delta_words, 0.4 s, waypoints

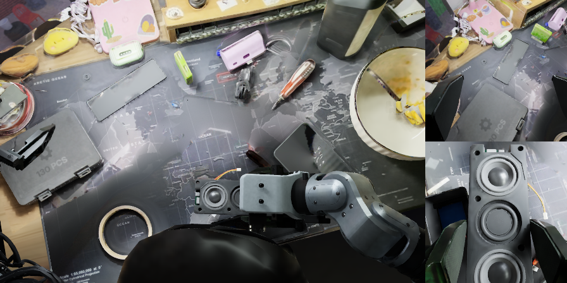R 54 644 34, -63 77 2, 4 1 100, 53. L -254 536 135, 40 57 72, 89 -7 -44, 82. Camera 727, 0 98 19, 100 0 0

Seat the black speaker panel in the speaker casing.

R right 20 near 32 ccw 12 tipleft 1 close 14 L right 0 open 1
